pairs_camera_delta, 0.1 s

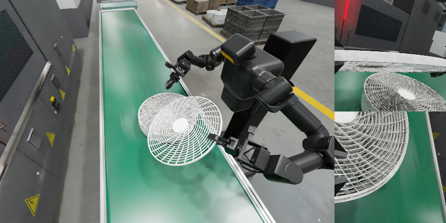R 0 -204 1233, -61 69 39, -19 -60 77, 28. L 220 129 744, -77 -31 56, 33 56 76, 13. Camera 973, 0 -69 -72

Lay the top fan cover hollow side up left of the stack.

R: grip=-1 | L: position x=+10 y=+13 z=-30 rotation rx=+0.0 ry=+0.9 rz=-4.9 grip=-13
